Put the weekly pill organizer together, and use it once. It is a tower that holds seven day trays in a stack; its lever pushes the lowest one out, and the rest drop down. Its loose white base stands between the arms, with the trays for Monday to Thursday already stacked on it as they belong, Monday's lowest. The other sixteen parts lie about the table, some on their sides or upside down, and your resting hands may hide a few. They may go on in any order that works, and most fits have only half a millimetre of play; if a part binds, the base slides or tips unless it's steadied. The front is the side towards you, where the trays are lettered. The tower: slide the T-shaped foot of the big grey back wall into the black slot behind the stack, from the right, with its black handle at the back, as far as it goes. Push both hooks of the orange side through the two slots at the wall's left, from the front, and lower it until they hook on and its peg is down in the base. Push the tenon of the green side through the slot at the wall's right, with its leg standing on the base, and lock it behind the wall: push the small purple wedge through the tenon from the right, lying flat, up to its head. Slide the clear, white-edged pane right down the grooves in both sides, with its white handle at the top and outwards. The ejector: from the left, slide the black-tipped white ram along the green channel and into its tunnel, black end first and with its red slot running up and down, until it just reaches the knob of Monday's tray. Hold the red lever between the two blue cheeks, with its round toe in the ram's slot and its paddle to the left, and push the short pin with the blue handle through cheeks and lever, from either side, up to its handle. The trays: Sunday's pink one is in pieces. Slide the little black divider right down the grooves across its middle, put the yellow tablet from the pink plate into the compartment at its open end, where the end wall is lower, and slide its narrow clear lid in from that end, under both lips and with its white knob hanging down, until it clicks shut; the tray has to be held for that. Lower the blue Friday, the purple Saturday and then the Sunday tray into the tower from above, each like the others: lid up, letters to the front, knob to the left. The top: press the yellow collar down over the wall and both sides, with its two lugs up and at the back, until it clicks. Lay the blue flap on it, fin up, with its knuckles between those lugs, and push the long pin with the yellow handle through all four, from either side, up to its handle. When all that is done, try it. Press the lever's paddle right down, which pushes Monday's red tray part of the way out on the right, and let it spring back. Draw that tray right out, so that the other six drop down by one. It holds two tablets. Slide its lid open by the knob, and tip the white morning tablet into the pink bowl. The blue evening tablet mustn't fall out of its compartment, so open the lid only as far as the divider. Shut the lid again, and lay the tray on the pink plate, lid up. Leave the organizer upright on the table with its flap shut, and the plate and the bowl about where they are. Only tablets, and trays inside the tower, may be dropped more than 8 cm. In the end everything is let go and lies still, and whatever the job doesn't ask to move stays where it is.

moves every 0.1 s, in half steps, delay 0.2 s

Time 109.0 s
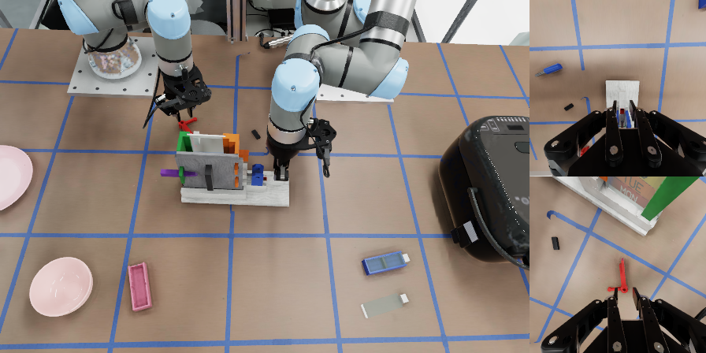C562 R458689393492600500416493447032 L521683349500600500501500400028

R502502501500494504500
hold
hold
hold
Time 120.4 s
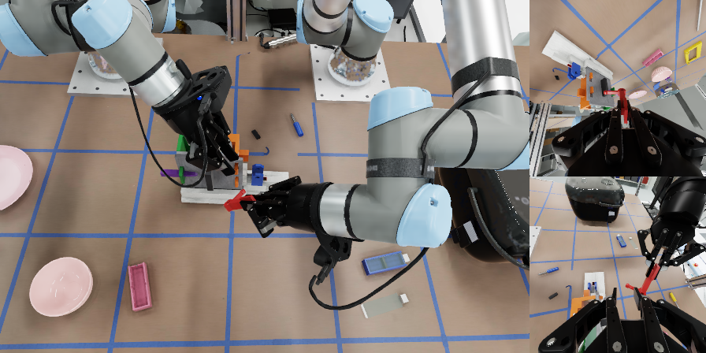C562 R496643332553581476490477403036 L503645313429564530443474422012

R576546684477400549500 L577580653399548565490
R578554679480394548500 L574584647401544562490
R584570666483386548500 L565578630410536555490
R589584653484380549500 L556570614419530546490
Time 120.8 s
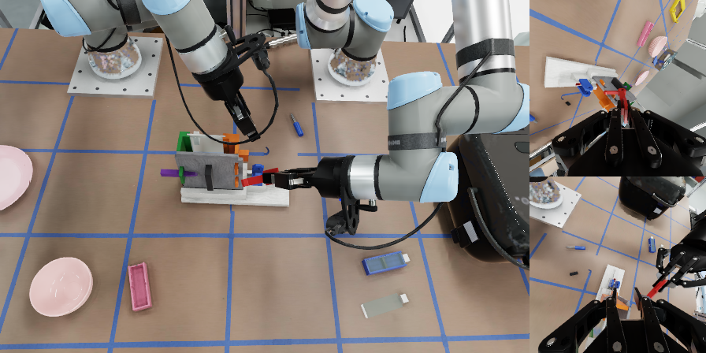C562 R505648355542590485533469411036 L513653331418553524443433454012

R594604635487374548500 L541556590435522535490
R597618618490372547500 L532542570450516527490
R599630601496368544500 L520528546467510518490
R601640591502366542500 L512516527480506512490
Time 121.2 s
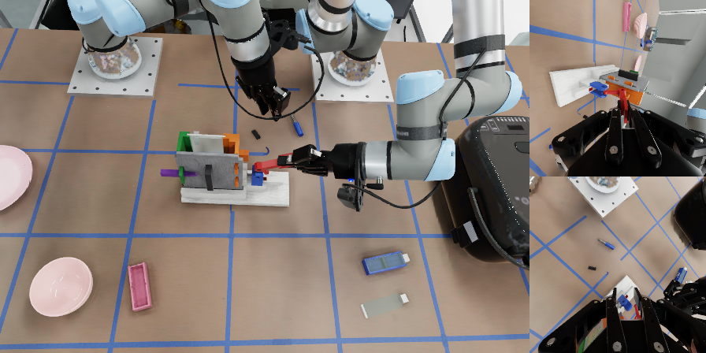C562 R516658373528596496576475440036 L520662345412543519455412488012

R597640580507370536500 L506508515490502506490
R594636573512374532500 L502504508
R584622563516390525500 L500502504
R573608554516404520500
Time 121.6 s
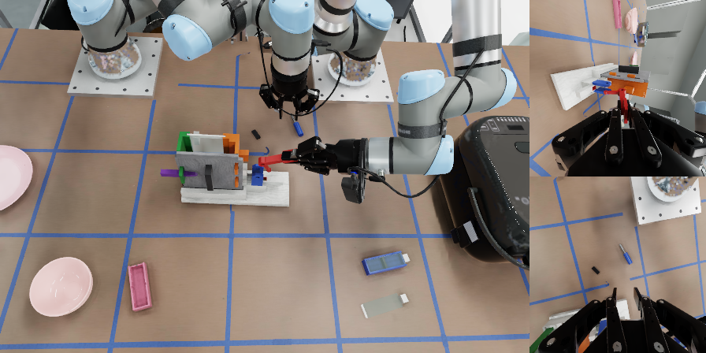C562 R528673385510599506599491490036 L522665349410540518460409499012

R556586543515424515500
R543566533514442512500
R529544521509462508500
R518526512507476504500
